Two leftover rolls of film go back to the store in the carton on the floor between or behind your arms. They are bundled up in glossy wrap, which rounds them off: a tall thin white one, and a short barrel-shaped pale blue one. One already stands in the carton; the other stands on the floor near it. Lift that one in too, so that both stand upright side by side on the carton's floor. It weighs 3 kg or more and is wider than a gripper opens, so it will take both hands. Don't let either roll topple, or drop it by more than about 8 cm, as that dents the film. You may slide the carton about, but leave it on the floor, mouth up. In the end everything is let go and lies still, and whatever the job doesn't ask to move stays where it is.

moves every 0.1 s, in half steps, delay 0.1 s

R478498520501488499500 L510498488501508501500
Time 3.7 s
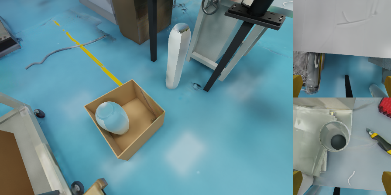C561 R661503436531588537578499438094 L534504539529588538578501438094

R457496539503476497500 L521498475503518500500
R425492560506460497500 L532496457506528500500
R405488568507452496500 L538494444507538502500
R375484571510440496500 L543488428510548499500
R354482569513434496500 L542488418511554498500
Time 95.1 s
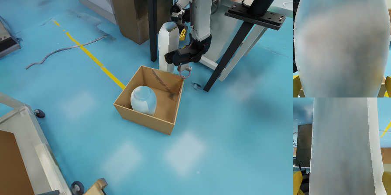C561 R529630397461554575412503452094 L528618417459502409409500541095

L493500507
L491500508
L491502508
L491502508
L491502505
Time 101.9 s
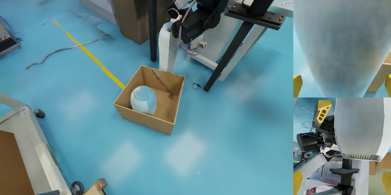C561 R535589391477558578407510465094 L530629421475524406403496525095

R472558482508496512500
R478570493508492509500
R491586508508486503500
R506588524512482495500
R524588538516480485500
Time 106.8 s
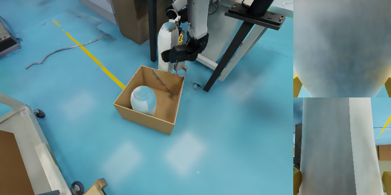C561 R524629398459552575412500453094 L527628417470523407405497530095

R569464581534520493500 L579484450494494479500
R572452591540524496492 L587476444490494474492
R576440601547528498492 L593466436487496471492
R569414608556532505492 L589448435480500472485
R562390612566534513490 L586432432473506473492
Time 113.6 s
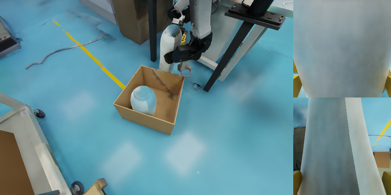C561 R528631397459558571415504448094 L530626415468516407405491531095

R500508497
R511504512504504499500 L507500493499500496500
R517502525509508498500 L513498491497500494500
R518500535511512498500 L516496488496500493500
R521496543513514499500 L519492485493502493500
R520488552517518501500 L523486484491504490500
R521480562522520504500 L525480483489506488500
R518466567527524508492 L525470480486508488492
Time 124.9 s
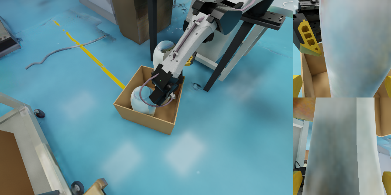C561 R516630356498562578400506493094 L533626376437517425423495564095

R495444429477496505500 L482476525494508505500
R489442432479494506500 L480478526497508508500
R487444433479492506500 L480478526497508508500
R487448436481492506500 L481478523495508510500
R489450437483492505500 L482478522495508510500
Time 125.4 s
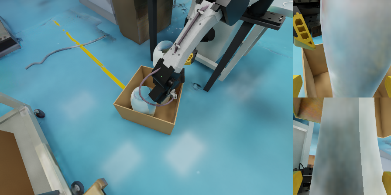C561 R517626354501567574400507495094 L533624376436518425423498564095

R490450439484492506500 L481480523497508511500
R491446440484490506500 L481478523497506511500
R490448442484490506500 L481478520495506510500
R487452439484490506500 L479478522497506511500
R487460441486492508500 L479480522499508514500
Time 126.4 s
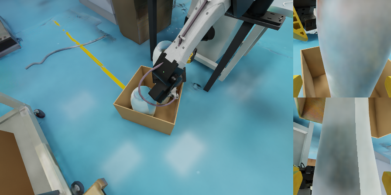C561 R516620348498571570400505492094 L532622378435516426424497565095

R498492491 L493494507
R501504504 L496498504
R503506506
R501504504
R501504504
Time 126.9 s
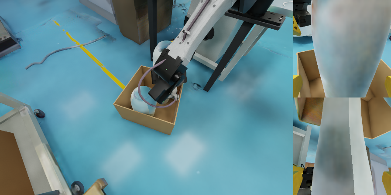C561 R515618345496573568401503490094 L531621379433513427426496567095

R501504504
R501504504
R501504504
R501504504
R503504503
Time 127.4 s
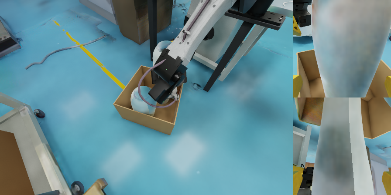C561 R515618345496573568401503490094 L531621379433513426426496567095

R501504501
hold
hold
hold
hold
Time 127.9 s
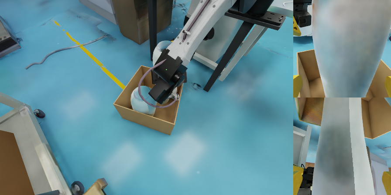C561 R515618345496573568401504490094 L531621379433513426426496567095

hold
hold
hold
hold
hold
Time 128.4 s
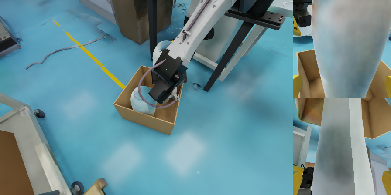C561 R515618345496573568401504490094 L531621379433513426426496567095

hold
hold
hold
hold
hold
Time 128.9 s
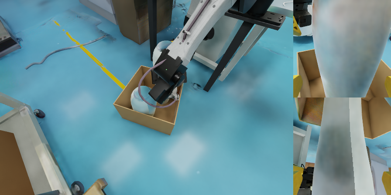C561 R515618345496573568401504490094 L531621379434513426425496567095

done
